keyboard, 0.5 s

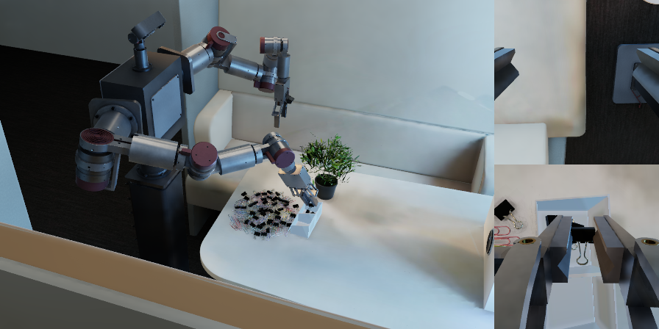R 228 1194 1510, 42 87 24, 84 -28 -47, 17. L 142 1158 2011, -2 100 0, -36 -1 -93, 82. Camera 1267, 0 56 83, 100 0 0

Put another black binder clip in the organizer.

R> a3 f13 w4 x15
